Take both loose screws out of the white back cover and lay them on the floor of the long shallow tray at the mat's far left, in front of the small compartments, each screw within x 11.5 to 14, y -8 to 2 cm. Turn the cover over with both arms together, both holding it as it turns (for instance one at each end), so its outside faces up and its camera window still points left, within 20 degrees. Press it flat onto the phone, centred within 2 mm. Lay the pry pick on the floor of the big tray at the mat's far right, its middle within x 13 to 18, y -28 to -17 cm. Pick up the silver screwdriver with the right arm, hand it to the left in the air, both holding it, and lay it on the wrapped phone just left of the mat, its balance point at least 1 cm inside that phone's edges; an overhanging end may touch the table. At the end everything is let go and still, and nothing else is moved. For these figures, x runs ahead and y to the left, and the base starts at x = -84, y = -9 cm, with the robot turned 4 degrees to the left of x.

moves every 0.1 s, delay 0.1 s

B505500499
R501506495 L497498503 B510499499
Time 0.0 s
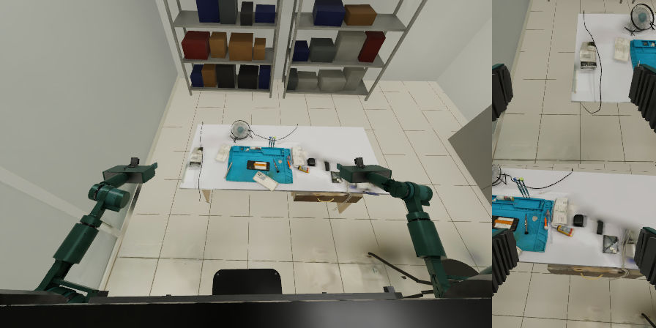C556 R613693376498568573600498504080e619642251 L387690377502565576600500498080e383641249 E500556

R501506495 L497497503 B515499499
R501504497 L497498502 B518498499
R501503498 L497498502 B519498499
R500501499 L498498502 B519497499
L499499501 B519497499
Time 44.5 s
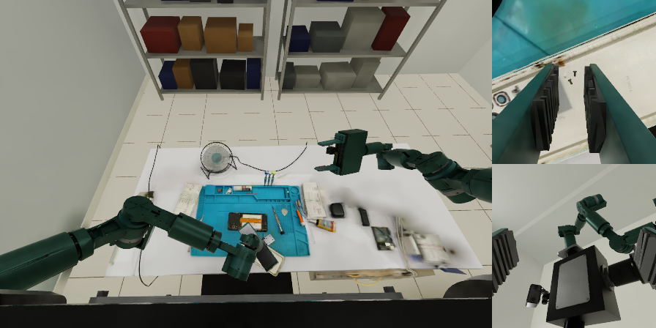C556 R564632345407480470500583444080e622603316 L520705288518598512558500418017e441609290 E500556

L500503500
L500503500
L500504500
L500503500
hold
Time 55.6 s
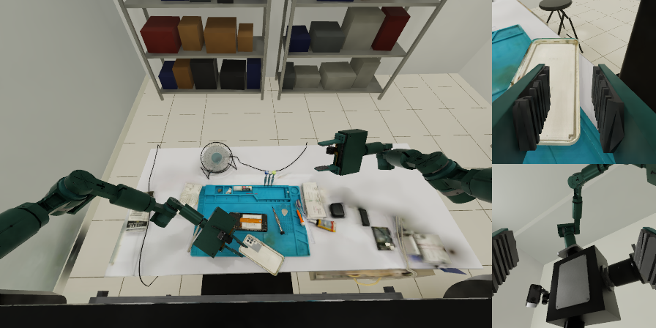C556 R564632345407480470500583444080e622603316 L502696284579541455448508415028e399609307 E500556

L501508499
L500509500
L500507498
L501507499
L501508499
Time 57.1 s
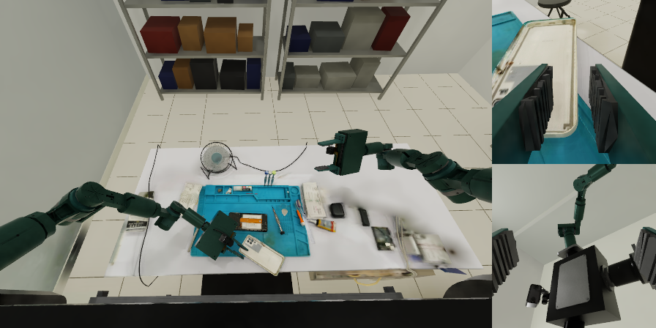C556 R564632345407480470500583444080e622603316 L502702283579541455447508415022e404614302 E500556

L500500499500500500492
L500501500500500500492
L500500500500500500493
L500500500500500500494
L500501501500500500495
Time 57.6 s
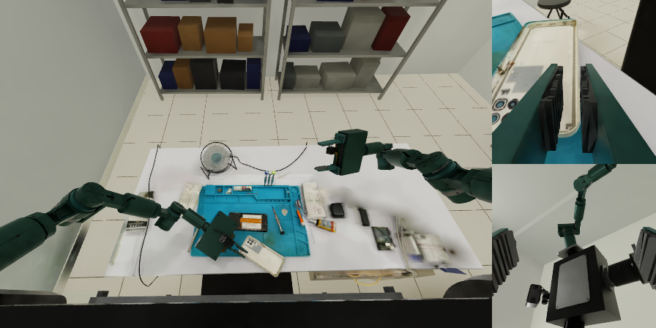C556 R564632345407480470500583444080e622603316 L503702282579541454447508415008e404615302 E500556

L501500499500500500495
L500500500500500500495
hold
hold
hold
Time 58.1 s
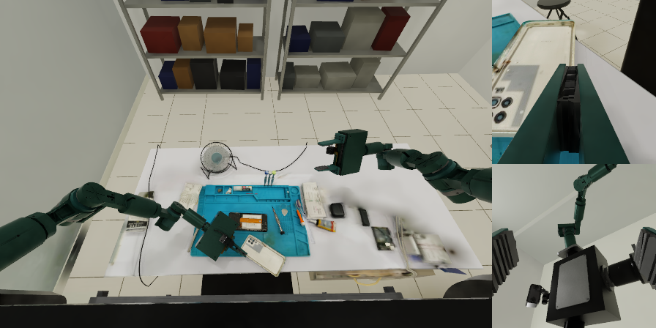C556 R564632345407480470500583444080e622603316 L503702282579541454447508416001e404614302 E500556

hold
L500498500500500500506
L500495500
L500490500
L500487501
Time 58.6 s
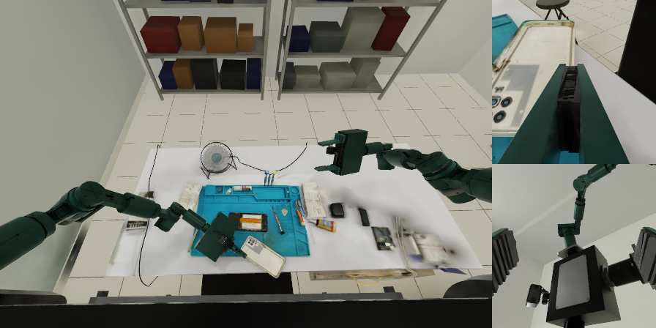C556 R564632345407480470500583444080e622603316 L503701281579541454447507416001e403614302 E500556

L500490501
L500496501
hold
hold
hold
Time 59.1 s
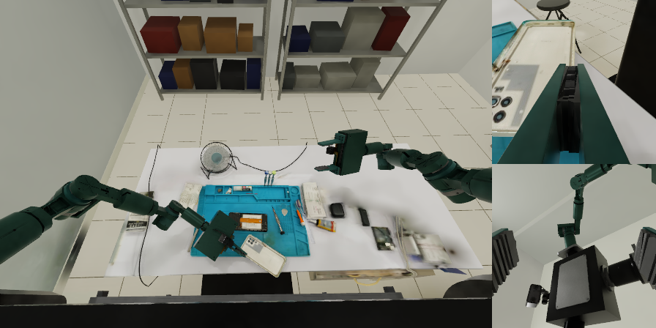C556 R564632345407480470500583444080e622603316 L503698281579541454447507416001e400612305 E500556

L500499499499499500500e498500500
L500498496498497500500e492501499
L501495491497495501500e485503498
L501491488495493501500e479504496
L501486487494491501500e473504494
L500480487494490501500e468504493
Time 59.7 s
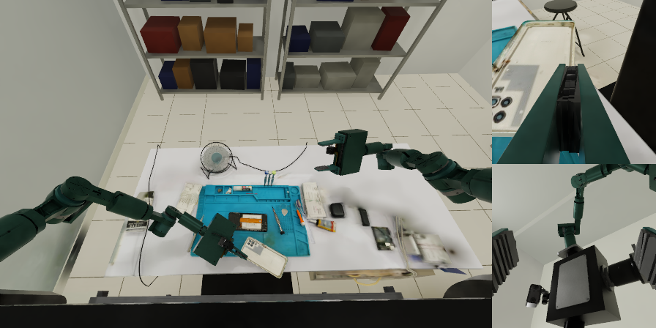C556 R564632345407480470500583444080e622603316 L503694278582539459454502411001e394612304 E500556

L499473490495490501500e464503491
L499466494496489501500e461502489
L497460499496489500500e460501487
L493455504497489500500e459499485
L489453508500490501500e460497485
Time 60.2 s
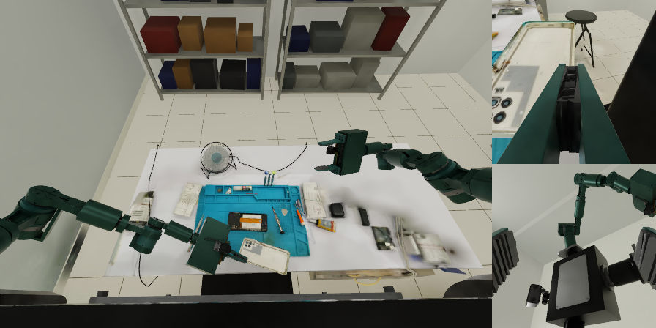C556 R564632345407480470500583444080e622603316 L503676275589537472472495404001e375613298 E500556

L486450511501490500500e462495484
L483451514503491500500e464494484
L481455514504492501500e468493486
L481460512502492501500e473493486
L483467510502494500500e478494488
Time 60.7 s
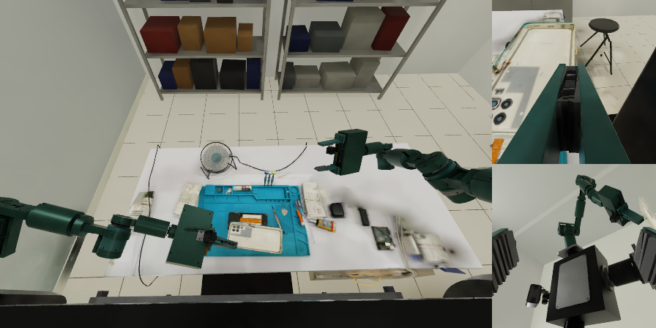C556 R564632345407480470500583444080e622603316 L494648281592538490490498401001e356610290 E500556

L487476507503496500500e484495491
L492487504501497501500e491497495
L497495502e497499498
hold
hold
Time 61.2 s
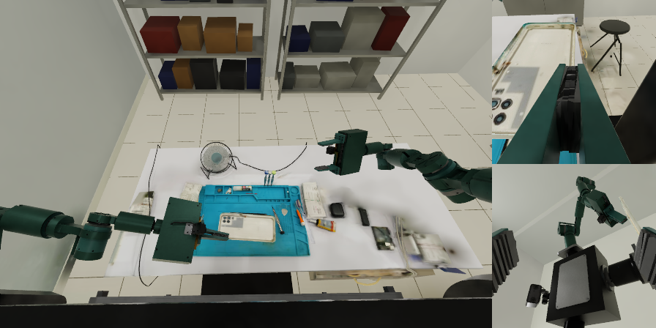C556 R564632345407480470500583444080e622604316 L491642284592539495494501400001e351608287 E500556

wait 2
R499504499499500500500e498503498
R495513495497501499500e493511492
R489524488494501497500e485522484
R484532481491501496500e478531475
R479536473490502497500e475535467
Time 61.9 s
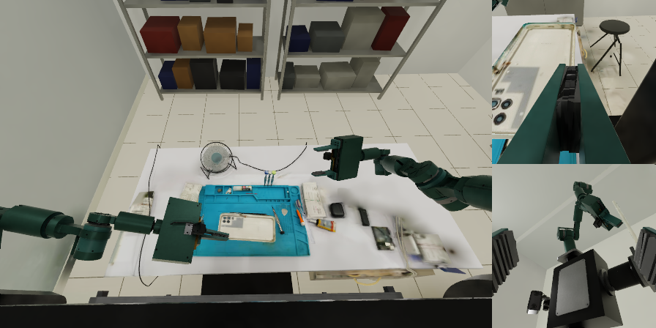C556 R560641341406482473503578437080e616612308 L491642283592539495494501400001e350608287 E500556

R475537466489502497500e473537458
R472534458488501498500e471537451
R471525454489501500500e469533445
R469517448489501502500e467530438
R469507448491501503500e467524436
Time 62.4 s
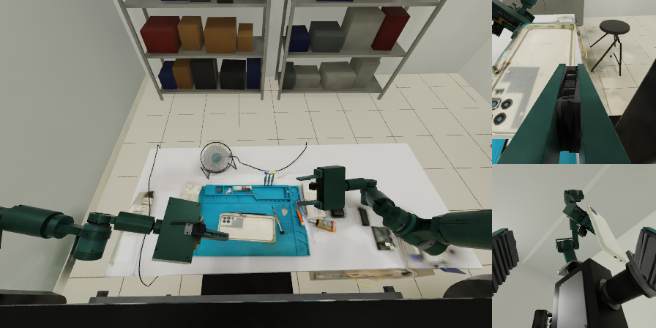C556 R546656319404479480503563423080e601629283 L491642283592539495494501400001e350608287 E500556

R471497449492502504500e468517436
R475489453492502505500e471510440
R479484460493501506500e476504449
R484482468495501505500e480501459
R489485477497501504500e485499469
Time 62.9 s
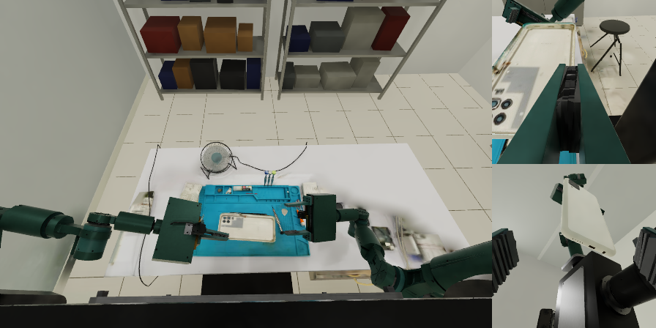C556 R534651298406470485497553415080e588635257 L491642283592539495494501400001e350608287 E500556

R493491486498501503500e491499481
R497497494e496500492
hold
hold
hold
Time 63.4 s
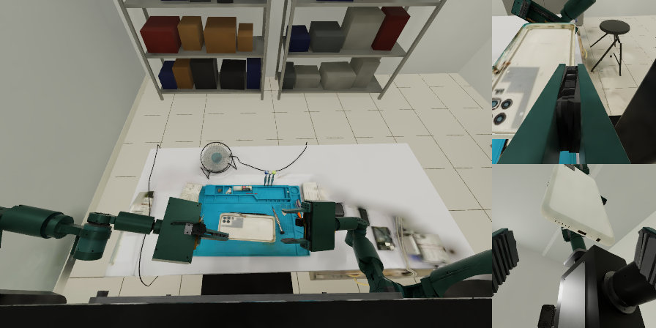C556 R532647293407466486494551414080e585635249 L491642283592539495494501400001e350608287 E500556

hold
R496499498
R493498496
R491498495
R490499495
R490499497e503501490
R490499499e505502490
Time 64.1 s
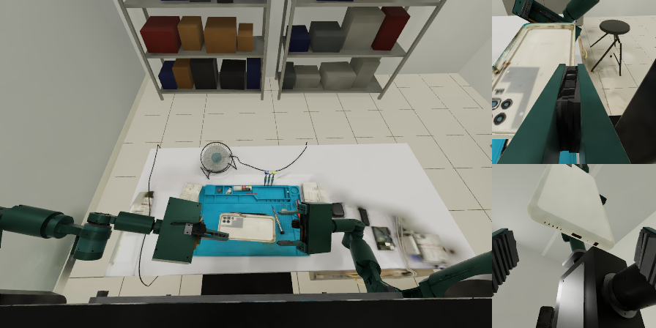C556 R527646291407466486494551414080e582634247 L491642283592539495494501400001e350608287 E500556

R489500499
R489501500
R493500501
R494500501e506502494
R493500501e508502494
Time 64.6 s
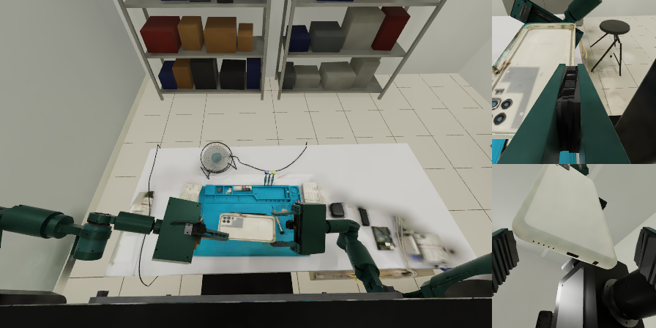C556 R523646291407466486494551414080e583634245 L491642283592539495494501400001e350608287 E500556

R492500499
R493501500499501500500
R493501500
R494500500e507502496
R495500500499500500500e510503497
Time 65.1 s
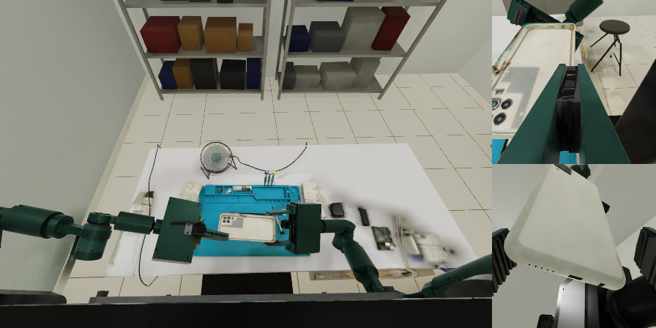C556 R518645291407465487493550414080e584634244 L491642283592539495494501400001e350608287 E500556

R497502500494499500500
R498503501490499500500
R498503501492500500500
R499503501492500501500
R500503500489500501500e509502493
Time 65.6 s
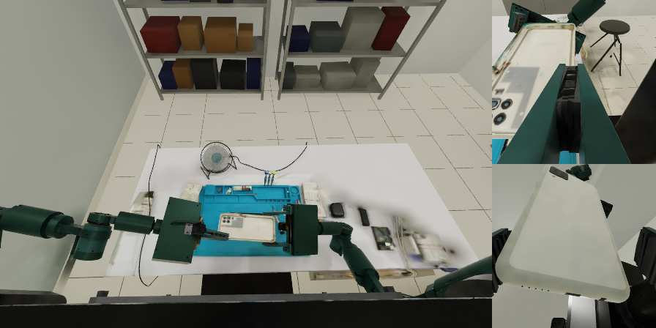C556 R517647291407464490494540408080e585635242 L491642283592539495494501400001e350608287 E500556

R500504500488500501500e511503491
R501505499488500501500
R500504499489500501500
R500504499489500500500
R500503500492500500500
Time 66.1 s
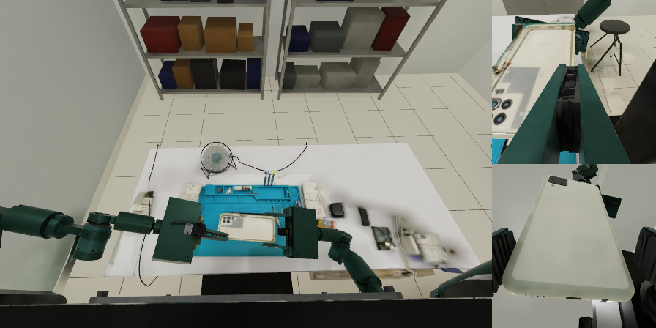C556 R517649291408462499494519402080e587635239 L491642283592539495494501400001e350608287 E500556

R500503499493500501500e509502494
R500503499491500501500e510502492
R501504498490500500500
R500503499492500500500
R500502499496500500500
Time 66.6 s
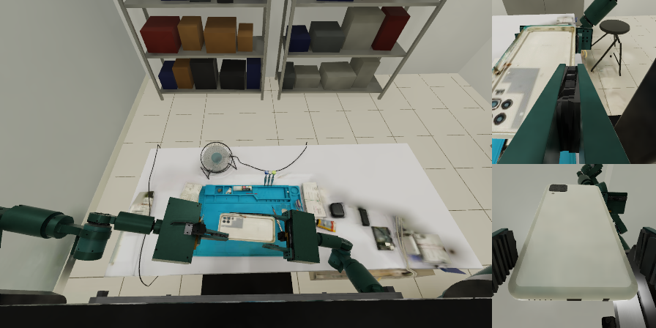C556 R518650291408461505493503400080e589635235 L491642283592539495494500400001e350608287 E500556

hold
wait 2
R500502500
R500503501
R500504501
R499504500
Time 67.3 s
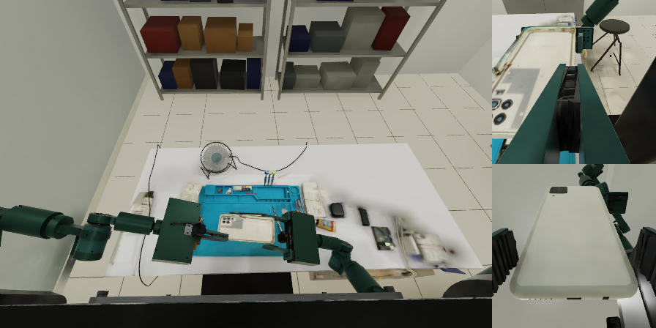C556 R517651291408461506493500400080e589635234 L490642283592540495494500400001e350609287 E500556

R499502500e508502502
Re509502501
R501501500500500500495
R500500500500500500495
R500500500500500500490
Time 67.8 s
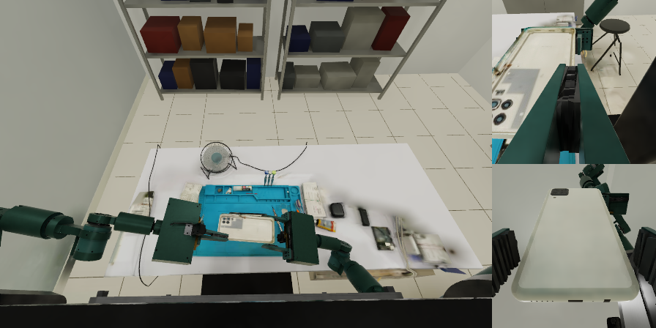C556 R517652291408461506493500400078e591635235 L490642283592540495494500400001e350609287 E500556

R500501500500500500495
R500501500500500500490
R500500500500500500495
R500500500500500500495
R500500500500500500495
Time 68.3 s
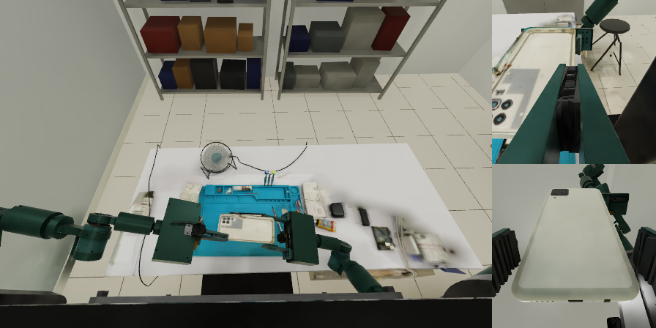C556 R517652291408461506493500400078e591635235 L490642283592540495494500400001e350609287 E500556

R500500500500500500505
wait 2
R500501500508500500500 L500503498508500499500
R500500501516500499500 L499505496516500499500
R500500501518500499500 L499506495518500499500
R500500502518500499500 L500507496518501499500
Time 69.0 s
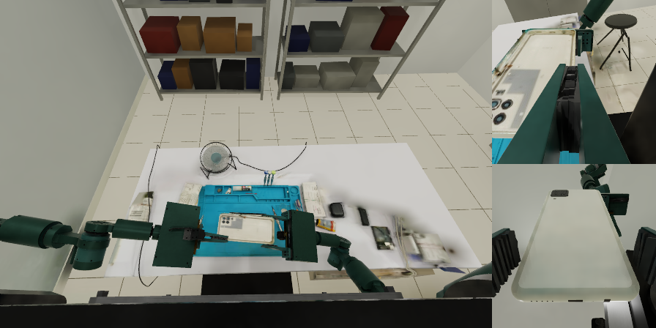C556 R517651291408461500492518402078e592636239 L490643282592539502494519402001e350613278 E500556

R501500502518500499500 L500507497518500499500
R501500501518500499500 L500507497517500499500
R500500501518500499500 L500507497517500499500
R500500501518500499500e511502512 L499508497518500499500
R500500500517500499500e511502511 L499507498518500499500
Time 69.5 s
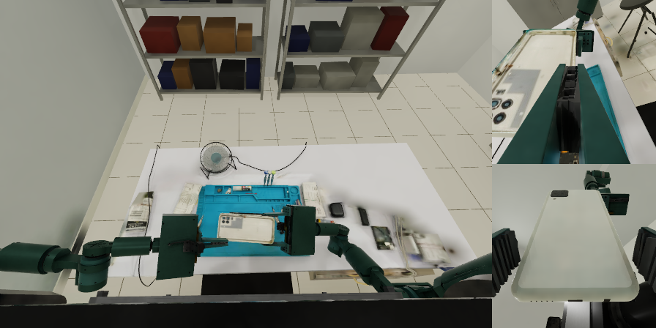C556 R517651292407464489492548413078e595637246 L490647281593535513494548413001e350619264 E500556

R501500501517500499500 L500507499518500500500
R501499501518500499500 L500508499517500500500
R500499501518500499500 L500507500518500499500
R500499501517500499500 L500507499517500499500
R500499500517499499500 L500507501517500500500
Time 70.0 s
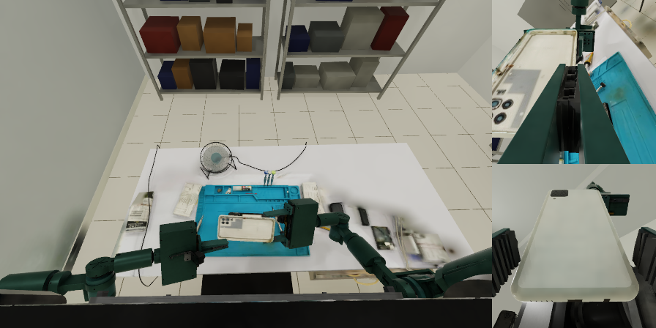C556 R517650293407472478492576436078e599637251 L490650281593526524495577436001e353624242 E500556

R500499500518500499500 L500506502518500500500
R500499500518500499500 L499506501518500500500
R500499500517500499500 L500506502517500499500
R500499500517500500500 L500506503517500499500
R501499499517500500500 L500504503517500500500
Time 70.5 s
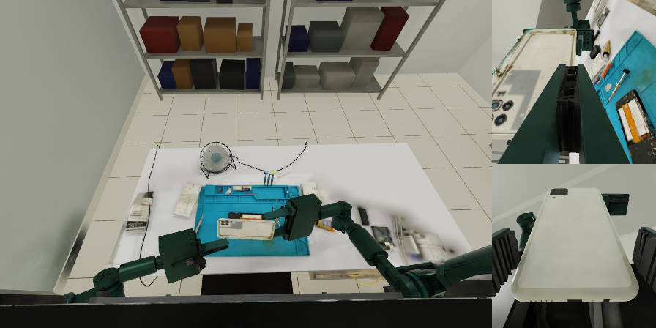C556 R517649293406481471492594466078e601637253 L490653283594516531495594467001e363626220 E500556

R500498499517500499500 L500505502517500500500
R500498499518500499500 L501504503517500499500
R501498499518500500500 L501503504517500499500
R501498500518500500500 L500503505517500500500
R500498500518500500500 L500503505517500500500
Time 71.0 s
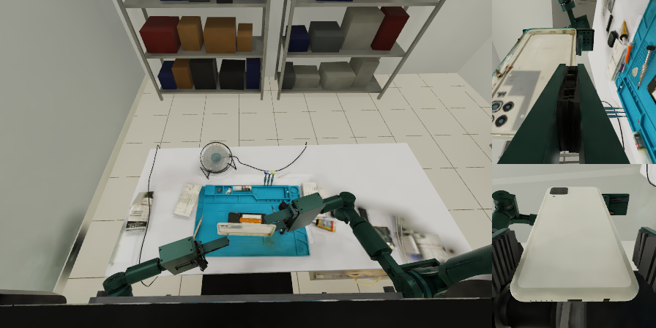C556 R517648293406491466492600496078e603637253 L490655285594506534494600497001e375627209 E500556

R500498499517500500500 L500503505517500500500
R500498499517500500500 L500502506517500500500
R500498498518500500500 L500501506518500500500
R500499498518501500500 L500500506518500499500
R501499499517501500500e499501493 L500501505517500500500
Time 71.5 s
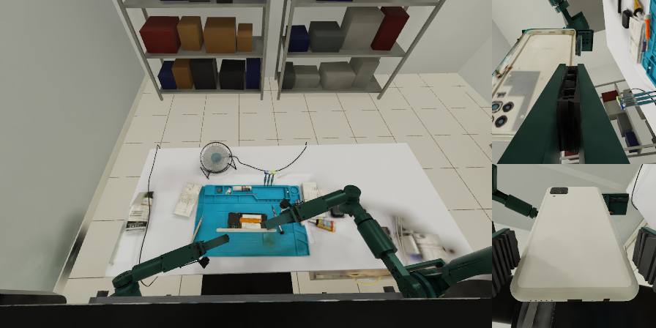C556 R517647292406504466492594533078e605638252 L490656288594494534494594534001e384629210 E500556

R501498498517500500500e499501494 L500500506517500500500
R500498498518500501500 L500500507518500500500
R500498498518500501500 L500499507518500500500
R500498498517500500500 L500499506517500500500
R500499498517501500500 L500498506517500500500
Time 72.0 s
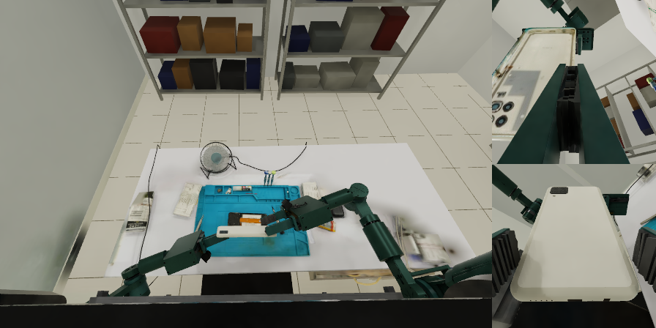C556 R517646292406513469491580560078e606638249 L490656290594485531493579560001e388632215 E500556

R501499497518501501500 L500497506518501501500
R501499497518500501500 L500497506518501501500
R500499498517500501500 L500497506518500500500
R500499497517500501500 L500497505517500500500
R500499498510500500500 L500498503510500501500
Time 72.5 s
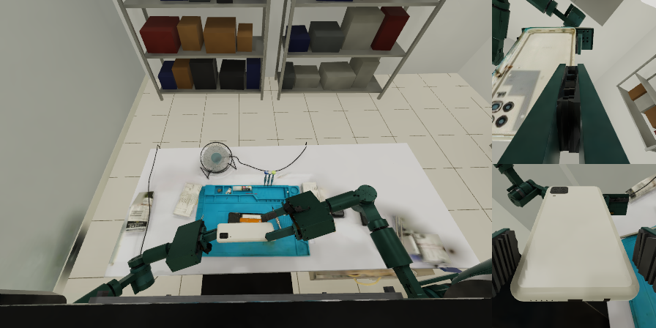C556 R517645291405521476491552585078e609638244 L490654293594476523492552585001e391635223 E500556

R500500498509500500500 L500498503509500501500
R500500497512500501500 L500498503512500501500
R500500498510501501500 L500497503511500500500
R501500498509501500500 L500497502510501500500
R501500498510500500500 L500497502510501501500
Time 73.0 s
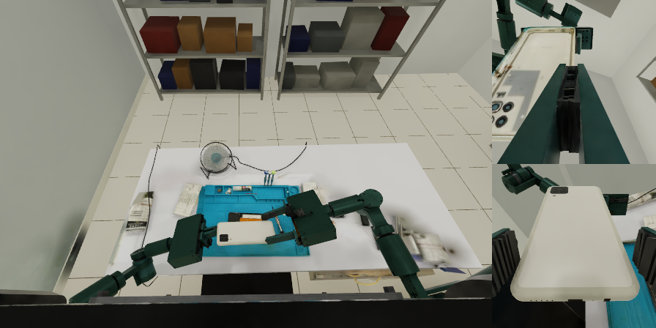C556 R517645290405524481491537592078e610638240 L490653294595474519492537593001e391636227 E500556

R500500498510500501500 L500497503510500501500
R500500498508500501500 L500498502507500500500
R500500498507500500500 L500498502508500500500
R500499498509500500500 L500498502510500501500
R500500498510500501500 L500498502510500501500
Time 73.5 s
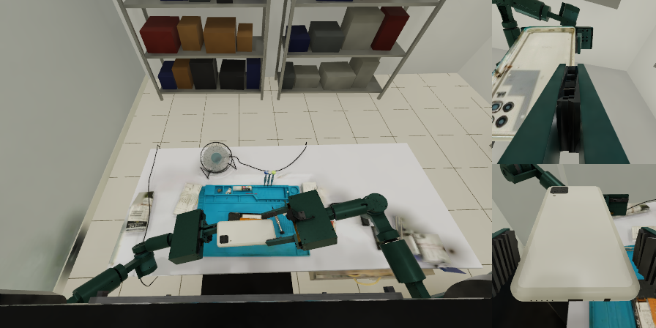C556 R517644290404526485491521597078e611638236 L490652295595472514492521598001e391637231 E500556

R500500498508500501500 L500498502508500500500
R500500498508500500500 L501497502508500500500
R500500498509500500500 L500496501509500501500
R501500498509500501500 L500497501509500501500
R500500498508500501500 L500498501508500501500
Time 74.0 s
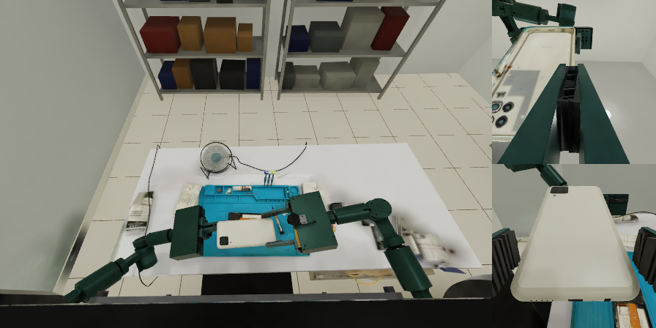C556 R517644289404527490491504600078e613637233 L490650296595471509492504600001e391637235 E500556

R500500498504500500500 L500499501504500500500
hold
hold
hold
hold
L500500500500500500527
